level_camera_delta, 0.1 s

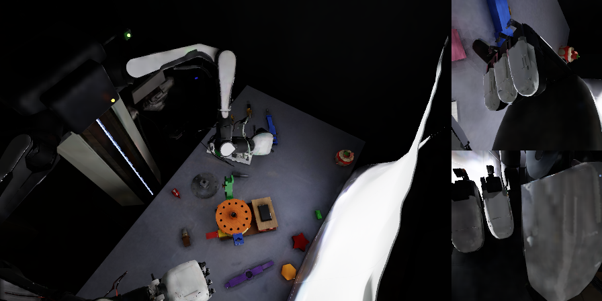R -97 730 20, -3 99 13, -96 1 -27, 21, tips 10 93 77, 10 47 82, 20 74 15, 38 74 5, 55 71 -2. L 130 923 571, -1 89 46, 100 0 1, 32, tips 23 -100 76, 22 -41 77, 18 -72 14, 37 -71 3, 52 -70 -7. Camera 951, 0 87 49, 100 0 0

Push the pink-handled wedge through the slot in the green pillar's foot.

R500500500500500500505t500499500i500501500 L500513506501501500505t500500500i500499500
